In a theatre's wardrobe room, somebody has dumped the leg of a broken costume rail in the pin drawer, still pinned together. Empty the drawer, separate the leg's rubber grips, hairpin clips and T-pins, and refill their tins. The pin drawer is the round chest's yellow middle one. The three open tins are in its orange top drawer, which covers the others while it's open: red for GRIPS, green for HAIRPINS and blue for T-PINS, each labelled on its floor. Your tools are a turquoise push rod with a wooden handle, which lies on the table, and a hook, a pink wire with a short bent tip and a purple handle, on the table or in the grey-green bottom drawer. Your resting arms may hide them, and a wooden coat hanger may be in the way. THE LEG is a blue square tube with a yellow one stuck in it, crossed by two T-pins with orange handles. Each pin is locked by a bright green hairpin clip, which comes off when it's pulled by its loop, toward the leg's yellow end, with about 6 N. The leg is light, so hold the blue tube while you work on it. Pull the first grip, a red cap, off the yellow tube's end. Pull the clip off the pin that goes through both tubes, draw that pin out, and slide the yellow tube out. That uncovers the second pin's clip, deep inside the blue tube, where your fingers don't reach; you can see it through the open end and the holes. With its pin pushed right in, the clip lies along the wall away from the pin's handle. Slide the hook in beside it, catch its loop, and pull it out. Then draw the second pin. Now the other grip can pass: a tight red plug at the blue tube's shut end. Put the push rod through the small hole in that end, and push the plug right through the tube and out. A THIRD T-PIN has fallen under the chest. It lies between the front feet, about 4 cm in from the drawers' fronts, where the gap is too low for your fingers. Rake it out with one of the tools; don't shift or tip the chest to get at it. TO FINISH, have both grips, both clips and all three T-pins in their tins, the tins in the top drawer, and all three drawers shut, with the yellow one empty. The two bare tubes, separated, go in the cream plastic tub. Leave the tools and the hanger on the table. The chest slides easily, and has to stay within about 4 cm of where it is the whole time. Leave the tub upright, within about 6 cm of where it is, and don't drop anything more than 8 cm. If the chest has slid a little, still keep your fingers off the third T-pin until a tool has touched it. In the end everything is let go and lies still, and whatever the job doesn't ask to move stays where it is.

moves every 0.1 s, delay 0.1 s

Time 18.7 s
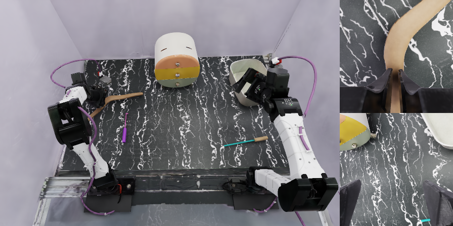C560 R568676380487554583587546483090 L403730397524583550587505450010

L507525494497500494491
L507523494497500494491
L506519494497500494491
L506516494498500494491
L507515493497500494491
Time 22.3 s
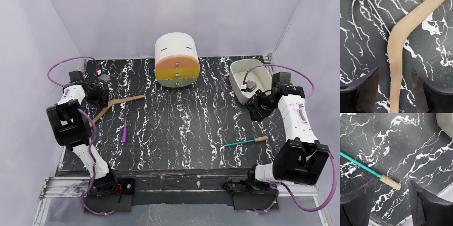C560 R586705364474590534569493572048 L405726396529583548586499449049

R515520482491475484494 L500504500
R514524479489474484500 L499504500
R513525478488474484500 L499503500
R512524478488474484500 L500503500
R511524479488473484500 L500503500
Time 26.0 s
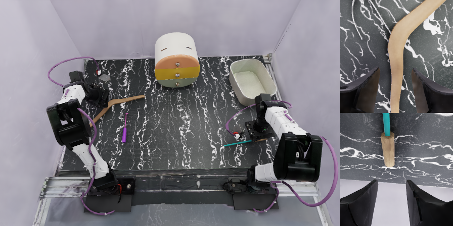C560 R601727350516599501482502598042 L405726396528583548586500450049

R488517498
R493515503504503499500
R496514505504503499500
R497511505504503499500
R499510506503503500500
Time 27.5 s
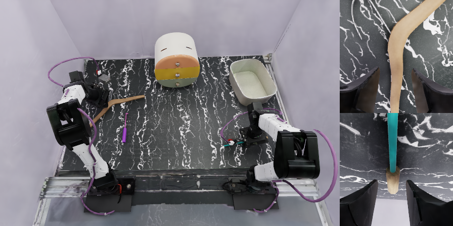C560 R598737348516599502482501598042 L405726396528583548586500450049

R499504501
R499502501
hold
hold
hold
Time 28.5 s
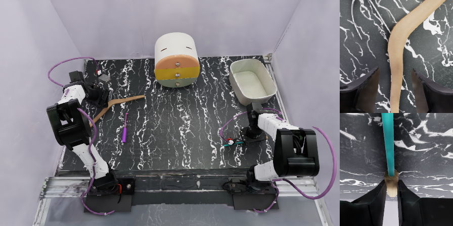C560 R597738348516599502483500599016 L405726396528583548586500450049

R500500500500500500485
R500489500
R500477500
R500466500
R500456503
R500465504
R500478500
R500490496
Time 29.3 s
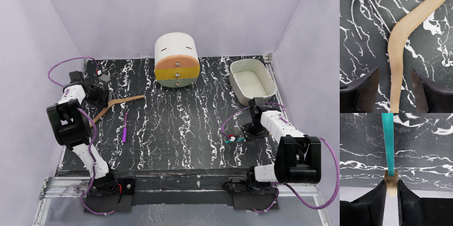C560 R597729349516599503483499599016 L405726396528583548586500450049

R500492498
R500492502
R500492504
R500494505
R500496503
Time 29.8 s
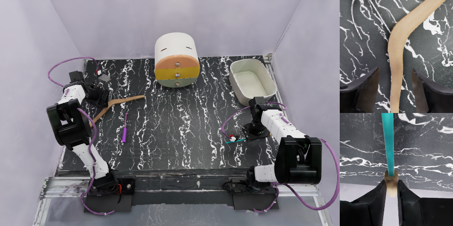C560 R597727348516599501483502599016 L405726396528583548586500450049

hold
hold
hold
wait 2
R487501505500508500490
R475501510500516500490
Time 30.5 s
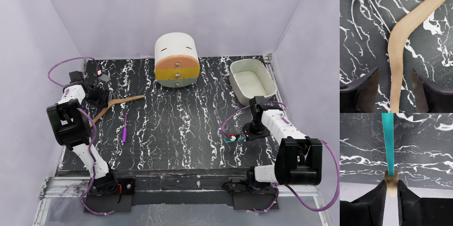C560 R597726348516599502484501599016 L405726396528583548586500450049

R464502514500523500490
R463505511499528500490
R464506507498532500490
R464505506498533500490
R462505506498534500490
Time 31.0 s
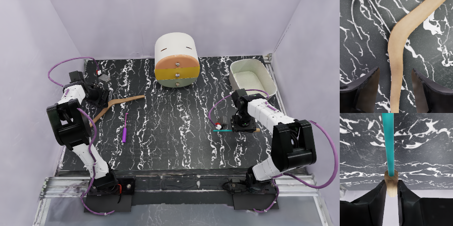C560 R583726355516599500505499600017 L405726396528583548586500450049

R461505505498534500490
R461506504498534500490
R461506503497533500490
R461506503497533500490
R460506503496533500490
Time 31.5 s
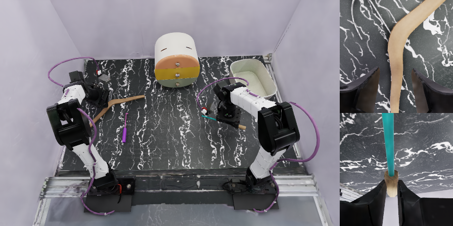C560 R568726362516599496539498592017 L405726396528583548586500450049

R460506503496533500490
R460507503496532500490
R461507503496532500490
R460506503495532500490
R460506503495532500490
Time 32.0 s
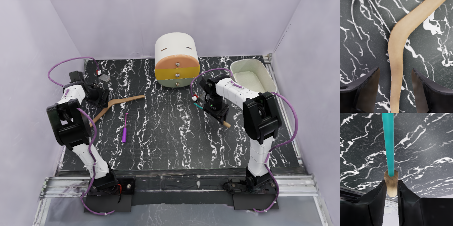C560 R552726368512599492568498573017 L405726396528583548586500450049

R460506503495532500490
R460507502495531500490
R460507502495531499490
R459507503495531499490
R461507502494530499490
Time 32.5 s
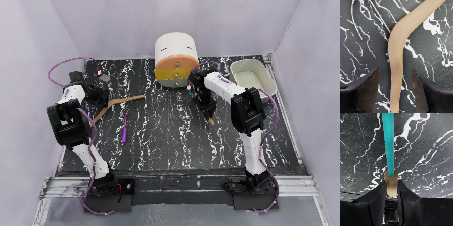C560 R536727374507599489589499546017 L405726396528583548586499450049

R473507498494523499490
R479511496494520499490
R484515495494517499490
R483517498495515499490
R486517498495511499490
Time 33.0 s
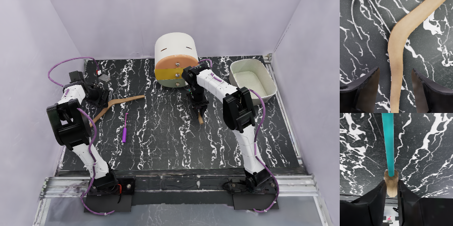C560 R526728376503599487597500523017 L405726396528583548586499450049

R491518496496507499490
R496517495496504499490
R498517495497503499490
R499520495497502500490
R499523495496502500490
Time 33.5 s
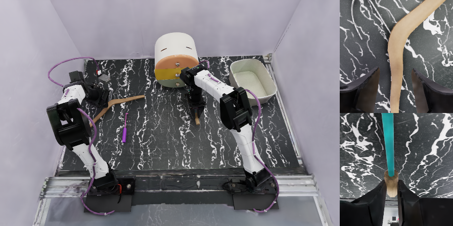C560 R524731377503599486599500516016 L405726396528583548586499450049

R500524494496501499490
R499523495496501499490
R500521495496501499490
R501519494496501499490
R501517493496501499490
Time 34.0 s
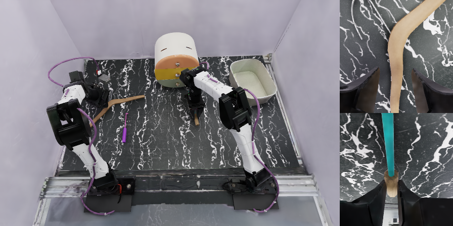C560 R523733377502599486599500515017 L405726396528583548586499450049

R501515493496501499490
R501514494496501499490
R501514494496501499490
R501513494497500499490
R501510495
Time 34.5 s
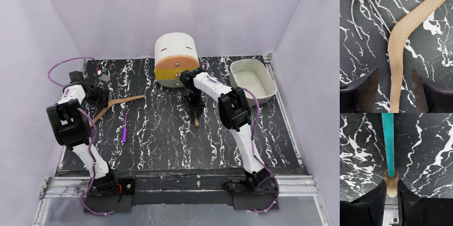C560 R523736376503599484599500515017 L405726396528583548586499450049

R500504498
hold
hold
hold
R500499500500500500524
R500499500500500500524
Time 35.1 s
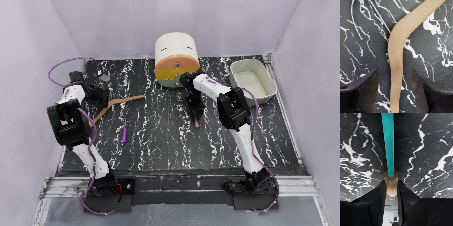C560 R524738376503598483599500515017 L405726396528583548586499450049

R500499500500500500522
hold
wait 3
R500490500505500501500
R500481500509500502500
R500480501517500503500
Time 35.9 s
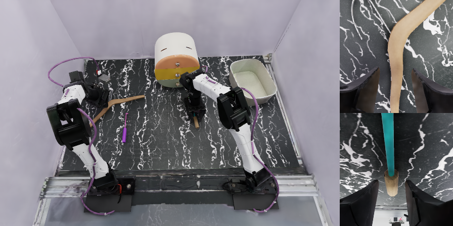C560 R524738375503598482599499515040 L405726396528583548586499450049

R497475506526500505500
R495475513534500507500
R493478520537500508500
R492484524538501508500
R493487526538502507500
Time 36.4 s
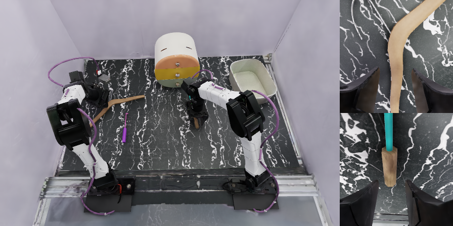C560 R525735369500600502599499516040 L405726396528583548586499450049

R493487525538502507500
R491483527539502508500
R490480528540502509500
R490477530540502509500
R491476529540503509500
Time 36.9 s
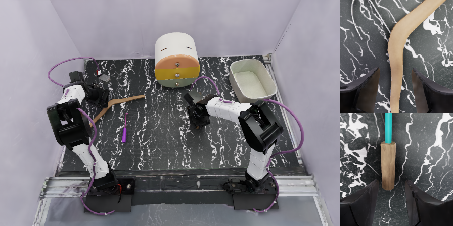C560 R526736368496594534598498518040 L405726396528583548586499450049

R491475529541503509500
R491474528541503510500
R491471528541503510500
R491473529541503510500
R492477527540503510500
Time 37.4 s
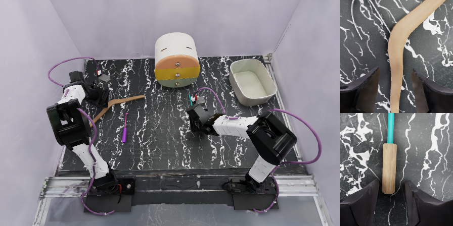C560 R525737370490576565598498518040 L405726396528583548586499450049

R494482525531503508500
R496486521522503506500
R497489519514503503500
R499493515511503502500
R501496511509502501500
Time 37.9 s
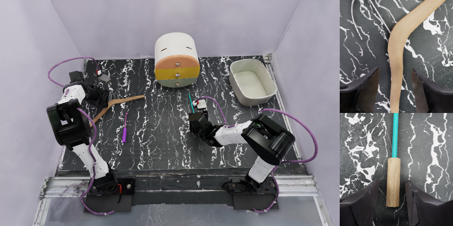C560 R523736374485557581598500517040 L405726396528583548586499450049

R502499508507502501500
R502500506506502500500
R503500505504501499500
R504500503503501499500
R504500502
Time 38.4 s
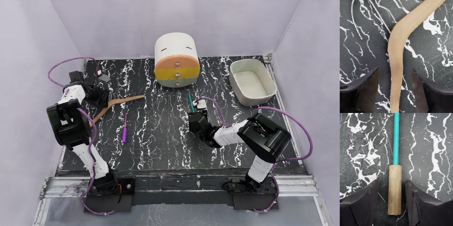C560 R522736376485553584599502516040 L405726396528583548586499450049

R504500502
R504500502
R504500502
R504500502
R504500501
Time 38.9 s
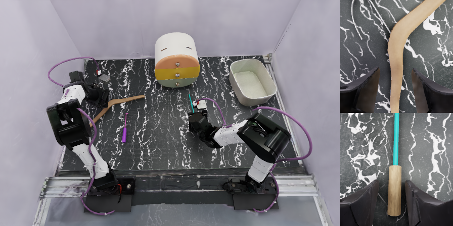C560 R522736376485552584599501517040 L405726396528583548586499450049

R503500501
R503500501
R502500501
hold
R501500500500501500460
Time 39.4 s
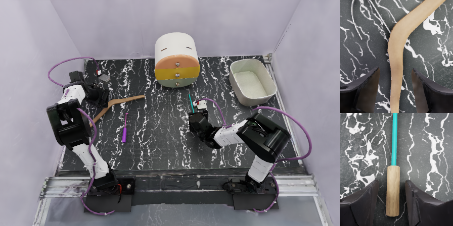C560 R523736376486551585599500516040 L405726396528583548586499450049

R501500500500501500460
R501500500500500500474
R500500500500500500484
R500500500500500500484
R500500500500500500484
R500489500
R500478500
R500467500
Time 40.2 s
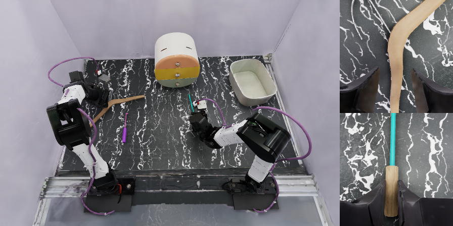C560 R524736376487551585599500516017 L405726396528583548586499450049

R498457501
R494460505502500503490
R491467508503500504490
R492477507503500504490
R492481507503500504490
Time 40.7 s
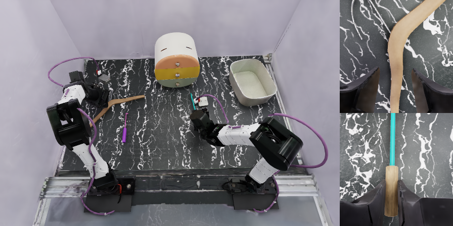C560 R526730374489555583599496516017 L405726396528583548586499450049

R490479508505500505490
R489477510505500506490
R489478509505500507490
R491481508505500506490
R495489504503499504490
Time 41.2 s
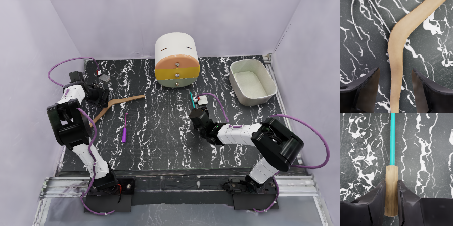C560 R524727375488553584599498516017 L405726396528583548586499450049

R497497502
R498500501
R497500500
R498501499
R499502499
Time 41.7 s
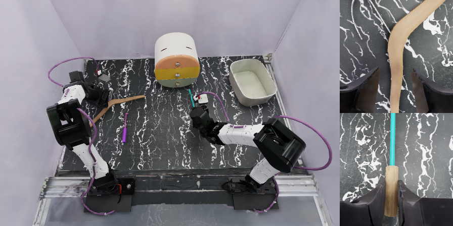C560 R523725376486551585599500516017 L405726396528583548586499450049

R500503499
R500503499
R501503499
R501503498
R502503499
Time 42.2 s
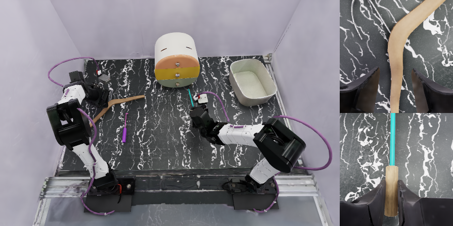C560 R523724376485551585599501517017 L405726396528583548586499450049

R502503499
R502503499
R501503498
R501503498
R502503499
R503503499
R500507503499502492490
R497512506499503485490
R496515510498505480490
R494511511499505480490
R496506509500504482490
R500501506501504486490
R502501505501504487490
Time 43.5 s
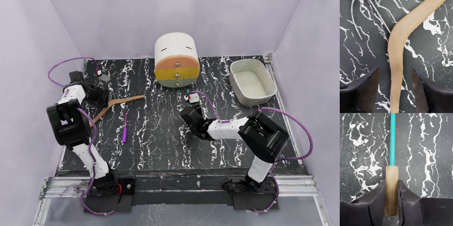C560 R520730380497555584598484514017 L405726396528583548586499450049

R501502504501504487490
R499503505501503487490
R498504506501503486490
R499503504500503487490
R500500503501503490490
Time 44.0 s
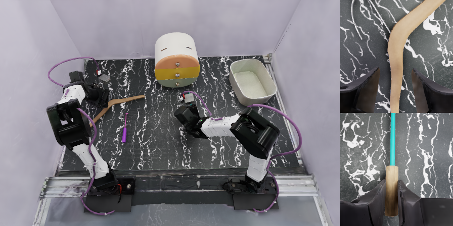C560 R520732382505555584596473512017 L405726396528583548586499450049

R501497501501502493490
R502497500501502495490
R501496500501502496490
R500496500501502496490
R499497500501501497490
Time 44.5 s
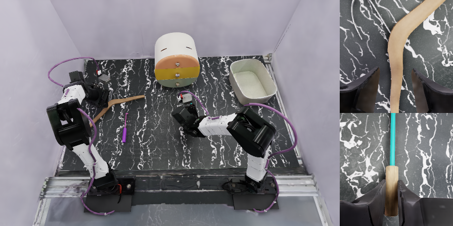C560 R520732382509555583594468511017 L405726396528583548586499450049

hold
hold
hold
hold
hold
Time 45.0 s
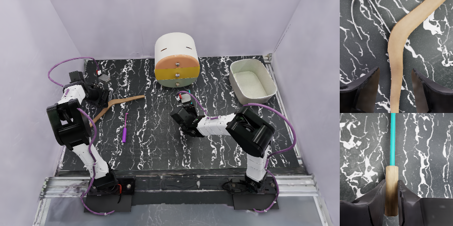C560 R520732382511554584593465510017 L405726396528583548586499450049

hold
R496505504
R493511507501498501490
R492511517500498500490
R493506526
R494502533
R497502536498498502490
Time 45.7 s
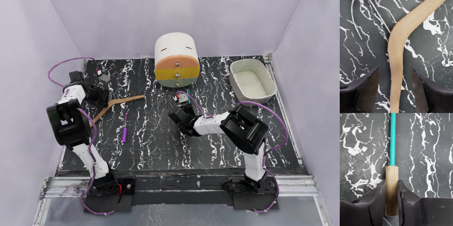C560 R518735386512553584593464510017 L405726396528583548586499450049

R499502538498498502490
R497502537498497502490
R493501537498496502490
R491501537498495503490
R492500537499490503490
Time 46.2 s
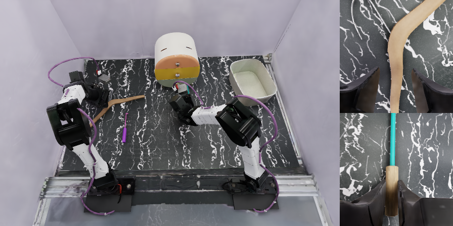C560 R517735400513553584593463509017 L405726396528583548586499450049

R497499535499485503490
R502499528500481503490
R503499524500478503490
R503501518500477502490
R504502512499476502490
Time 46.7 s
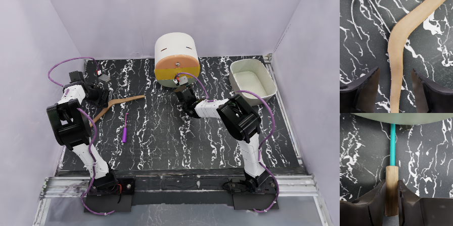C560 R518735411501554584591464521017 L405726396528583548586499450049

R503500510499475502490
R503500507499475502490
R504500505498475502490
R505500503498475501490
R506500502497476501490
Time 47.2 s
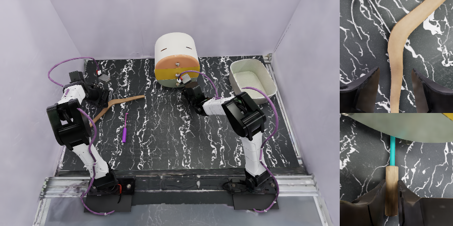C560 R521735417482554583584465541017 L405726396528583548586499450049

R506501501497476501490
R505501499497476501490
R504501497498475501490
R503502496497475501490
R504502496497475501490
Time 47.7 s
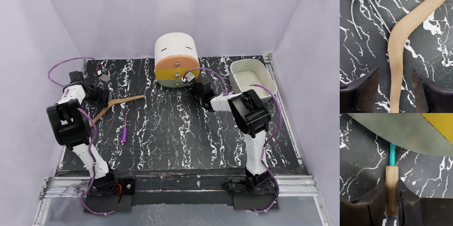C560 R524735420465554576574465558017 L405726396528583548586499450049

R504502495497475501490
R505502496497476501490
R505503497497476501490
R504503496497476501490
R504504497497476501490
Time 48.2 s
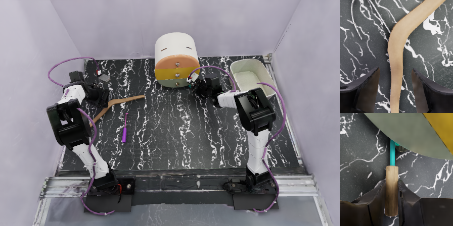C560 R527735422449555566558466574017 L405726396528583548586499450049

R505505497497476501490
R505505496497476501490
R505505496497476502490
R505505495497476502490
R505505495497476502490
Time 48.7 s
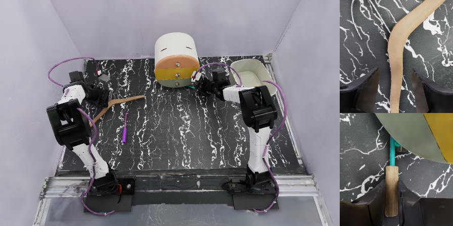C560 R529735424436557552540467585017 L405726396528583548586499450049

R506505495497477502490
R506505494496477502490
R506505494496478503490
R505504494496478503490
R505503495498479503490
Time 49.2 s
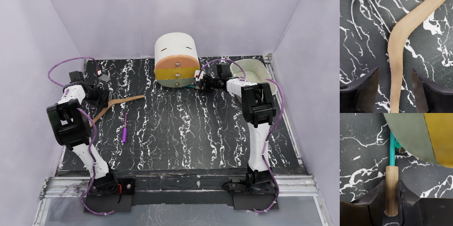C560 R531735427426558535519467593017 L405726396528583548586499450049

R504501497499480504490
R502499488500485504490
R500498479501489504490
R498498466500492504490
R497498455498493504490
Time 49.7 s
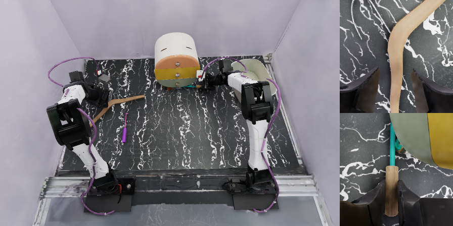C560 R531735428422557525503463593017 L405726396528583548586499450049

R498497446496494504490
R499498443495495504490
R498498442496495504490
R496498442496495504490
R495497441496495504490
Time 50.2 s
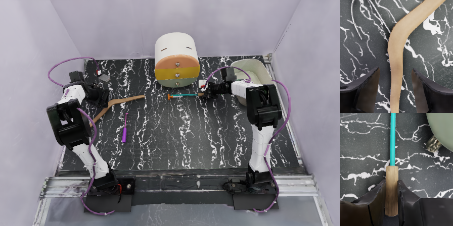C560 R533735413422558523500463593016 L405726396528583548586499450049

R494497441496495504490
R495497441496495504490
R495497442496495504490
R495498441495495504490
R496498443495495504490
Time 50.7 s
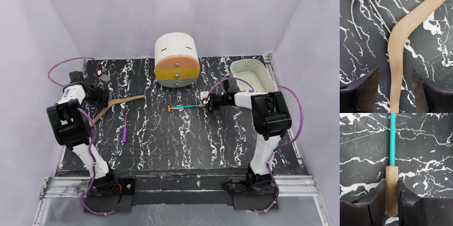C560 R534735395421558520497465593016 L405726396528583548586499450049

R495499453495495504490
R495494470494496504490
R495488485493497503490
R495473494495497504490
R494458500498497504490
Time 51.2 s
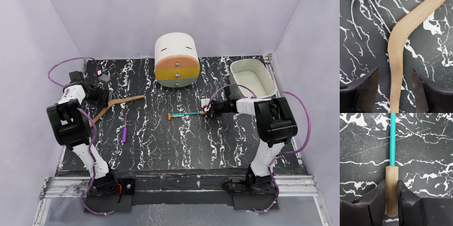C560 R534735385422560516495468595017 L405726396528583548586499450049

R493461499500497505490
R494468496501497506490
R494480491500497506490
R495488490498497505490
R495488491499497505490
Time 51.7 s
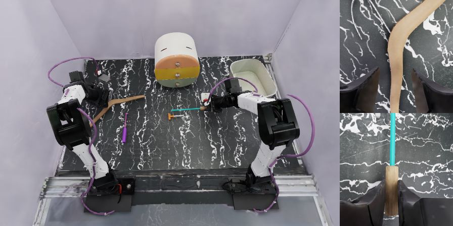C560 R534728388422560517495468595017 L405726396528583548586499450049

R494488491499497506490
R494487493500497506490
R494488494501497506490
R495493495500497504490
R497498496499498503490
